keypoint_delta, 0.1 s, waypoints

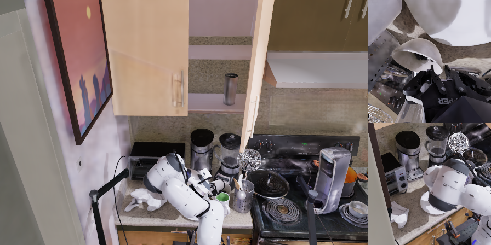R 173 1324 1461, 47 73 50, -86 24 46, 36. Camera 1397, 0 49 87, 100 0 0

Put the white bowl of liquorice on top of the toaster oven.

R503506507502499505493500507
